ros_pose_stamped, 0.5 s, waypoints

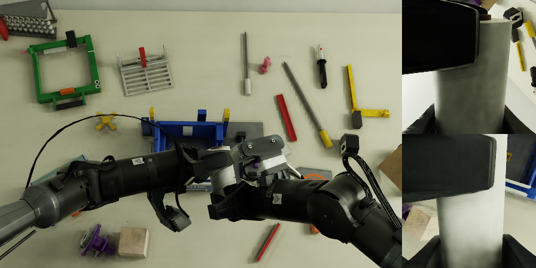R 194 -66 194, 27 53 -81, 38 -83 -41, 41. L 249 -52 216, 30 -93 -22, 36 33 -87, 40. Camera 3 2 849, 42 -3 -91, 0 -100 4
right_pose: {position: {x: 0.1937, y: -0.0660, z: 0.1944}, orientation: {x: -0.938, y: -0.153, z: -0.185, w: 0.251}}
right_gripper: {position: 0.0415}
left_pose: {position: {x: 0.2487, y: -0.0521, z: 0.2157}, orientation: {x: 0.057, y: 0.780, z: -0.577, w: 0.236}}
left_gripper: {position: 0.0401}

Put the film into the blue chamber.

right_gripper: {position: 0.0000}
left_pose: {position: {x: 0.2486, y: -0.0521, z: 0.2160}, orientation: {x: 0.057, y: 0.780, z: -0.577, w: 0.236}}
left_gripper: {position: 0.0556}
